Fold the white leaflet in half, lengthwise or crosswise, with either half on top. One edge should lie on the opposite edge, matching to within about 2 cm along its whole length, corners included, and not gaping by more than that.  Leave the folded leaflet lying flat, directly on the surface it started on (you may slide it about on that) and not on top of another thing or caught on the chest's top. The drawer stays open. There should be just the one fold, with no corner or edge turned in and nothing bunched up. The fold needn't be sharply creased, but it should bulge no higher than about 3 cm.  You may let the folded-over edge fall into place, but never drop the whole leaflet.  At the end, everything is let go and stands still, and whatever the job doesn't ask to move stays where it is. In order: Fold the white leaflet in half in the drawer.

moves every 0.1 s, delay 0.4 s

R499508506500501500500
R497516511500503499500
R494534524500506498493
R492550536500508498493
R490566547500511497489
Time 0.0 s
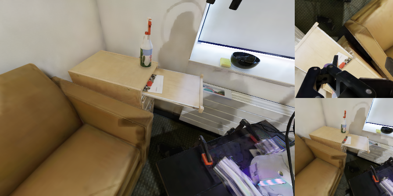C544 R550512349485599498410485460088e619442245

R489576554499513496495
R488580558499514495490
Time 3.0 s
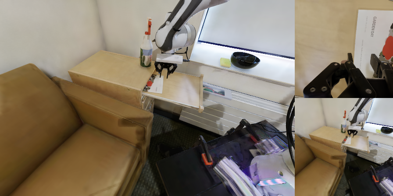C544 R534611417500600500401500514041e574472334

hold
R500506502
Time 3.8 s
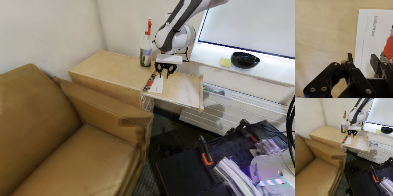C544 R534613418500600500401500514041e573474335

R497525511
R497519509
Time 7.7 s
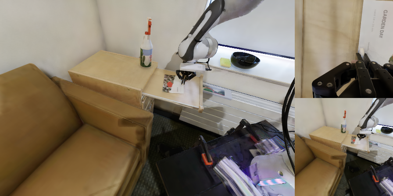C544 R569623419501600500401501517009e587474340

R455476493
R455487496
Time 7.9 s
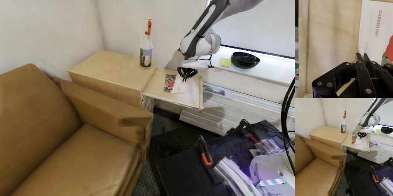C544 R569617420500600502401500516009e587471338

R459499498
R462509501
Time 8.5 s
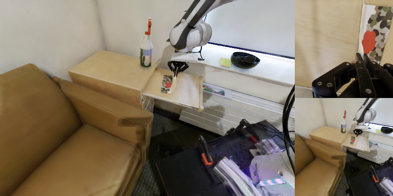C544 R551609419500600502401500514009e581468334

R456507506
R458507506
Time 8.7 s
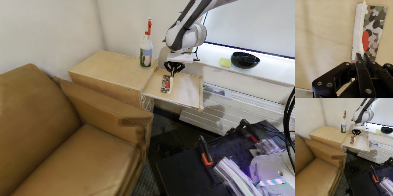C544 R546611420500600502401500514009e578471335

R464512505
R469517505
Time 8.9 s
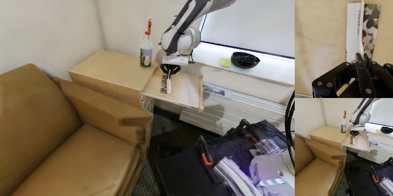C544 R541615420501600502401500514009e576474336

R477517504
R483516503
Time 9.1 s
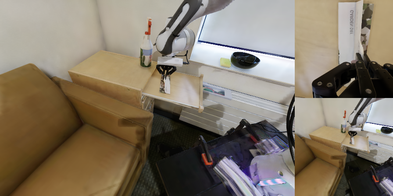C544 R535617421501600502401500514009e573478337

R488508502
R492500501
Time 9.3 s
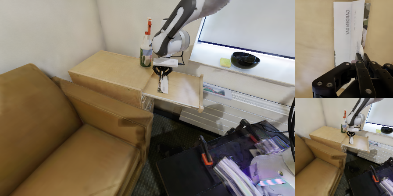C544 R529619422501600502401500514009e570481338

R493495500
R494494499
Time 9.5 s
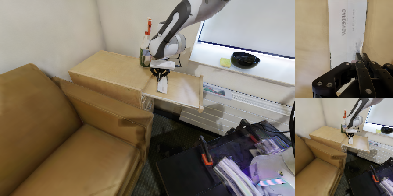C544 R527623422501600502401501514009e569485339

R494494498
R495493497
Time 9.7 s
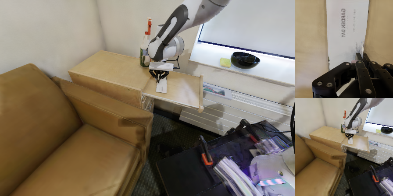C544 R526625423501600501401501514009e568487340

R495494497
R497495497
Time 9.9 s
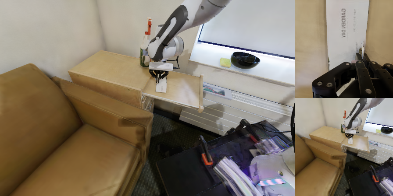C544 R526626423501600501401501514009e568488340

R498496497
R499497498
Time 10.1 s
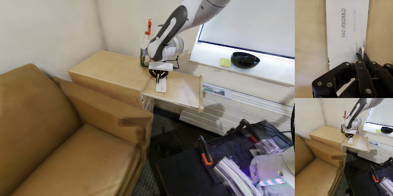C544 R525625423501600501401501514009e568488340

R500497498
R501497498
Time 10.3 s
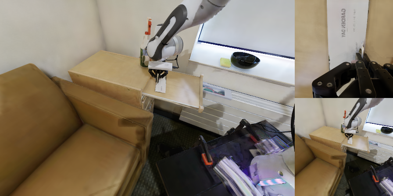C544 R524625423501600501401501515009e568488340

R501497498
R501497498
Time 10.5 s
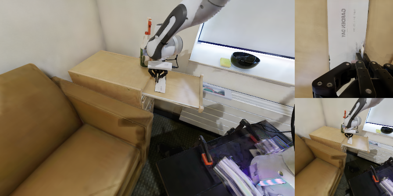C544 R524625423501600500401501515009e567488340

R501498498
R501498498
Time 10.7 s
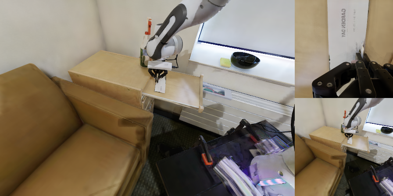C544 R524625423501600500401501515009e567488340

R501499498
R502500498
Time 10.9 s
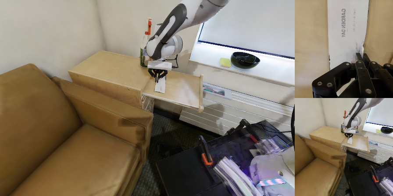C544 R524625423501600500401501515009e567488340

R502500498
hold
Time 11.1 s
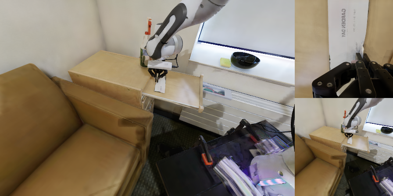C544 R524624423501600500401501515009e567488340

hold
hold
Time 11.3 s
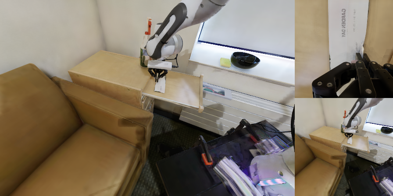C544 R524624423501600500401501515009e567488340

hold
R500500501500499501516
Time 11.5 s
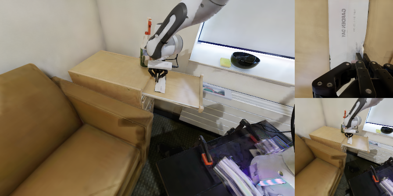C544 R524624423501600500401501515009e568487340

R500500501500499501516
R500496501500499501531
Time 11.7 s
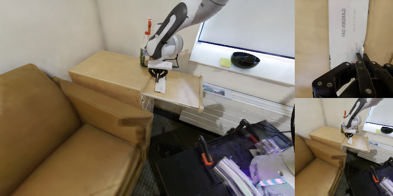C544 R524624422501600499401501515009e568487339

R500493501501499501523
R501480501501500500529
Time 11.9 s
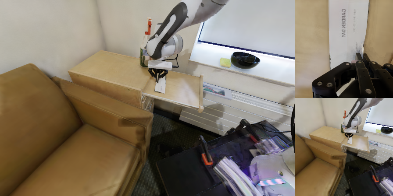C544 R524624422501600499401501515009e568487339

R502468501500500500520
R507452499500500500527
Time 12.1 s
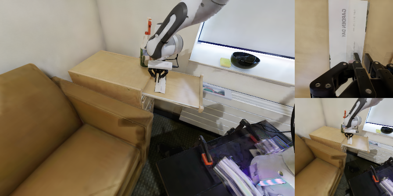C544 R524624422501600499401501515022e568487339

R511440497499500500518
R518436495499500500533
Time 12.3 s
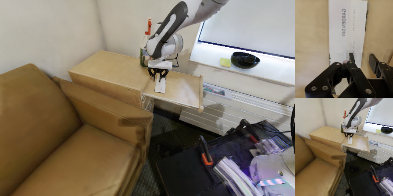C544 R524623423500600500401500515039e568486339

R522436493499500500527
R523447492499500499518
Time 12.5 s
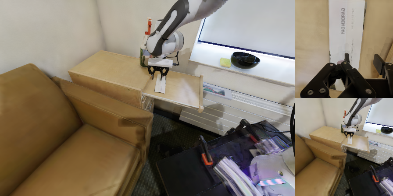C544 R524619423500600500401500515053e568484338

R522458491499499499509
R517474492
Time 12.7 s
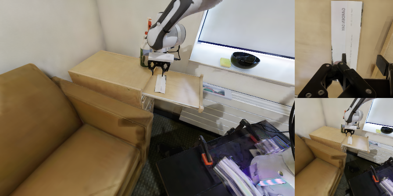C544 R524610424500600501401500515066e570478336

R512486494
R508495497
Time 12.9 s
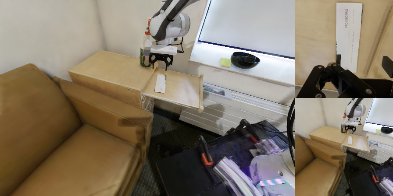C544 R527600424499600501401499515083e572472333

R505500499
R504501501
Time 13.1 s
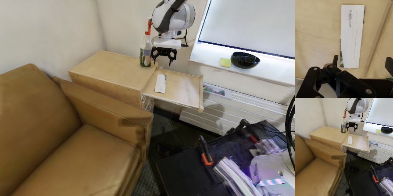C544 R529593423500600501401500515088e575467330

R504501502
R503500502
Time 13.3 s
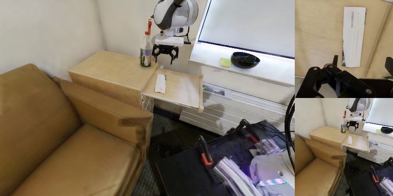C544 R531591422500600500401500515088e576465329

R503500502
R502500502
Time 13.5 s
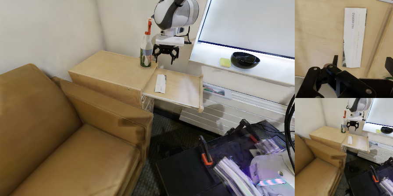C544 R531591421500600500401500515088e576465328

R501500502
hold
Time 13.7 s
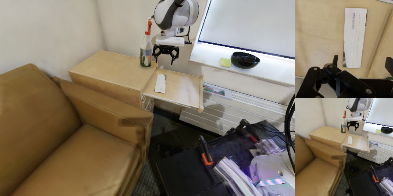C544 R531591421500600500401500515088e576465329

hold
R499500502
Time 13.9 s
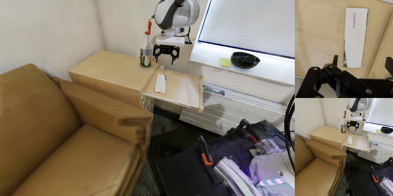C544 R532591421500600500401500514088e576465329

R499500502
R499500502
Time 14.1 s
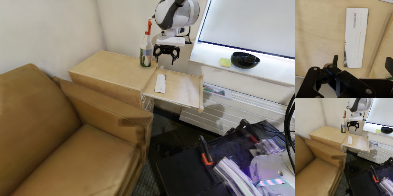C544 R532591421500600500401500514088e576465329

hold
hold
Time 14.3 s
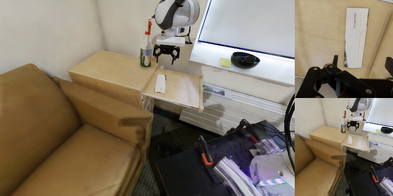C544 R532591421500600500401500514088e576465329

hold
hold
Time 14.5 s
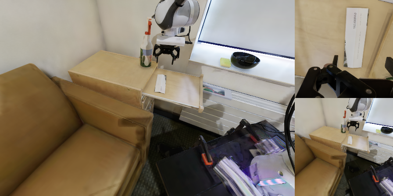C544 R532591421500600500401500514088e576465329

hold
hold
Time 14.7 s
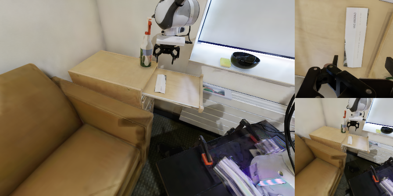C544 R532591421500600500401500514088e576465329

hold
hold
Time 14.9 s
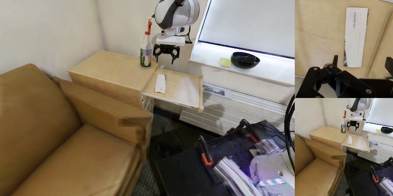C544 R532590421500600500401500514088e576465329

hold
hold
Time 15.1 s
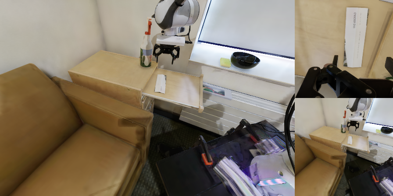C544 R532590421500600500401500514088e576465329

done
